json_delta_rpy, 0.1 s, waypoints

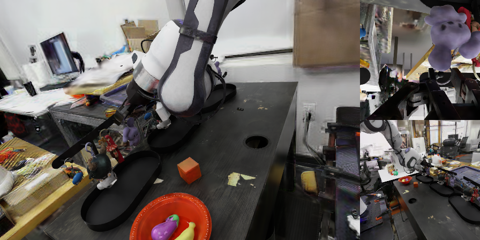R 750 165 189, 76 16 -63, -21 98 0, 29. Camera 243 539 449, 54 -70 -46, -84 -50 -22

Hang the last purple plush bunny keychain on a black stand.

{"arm": {"position": {"x": 0.0, "y": -1.2, "z": -2.6}, "rotation": {"roll": -0.1, "pitch": 1.2, "yaw": -0.1}, "grip": 0.00}}
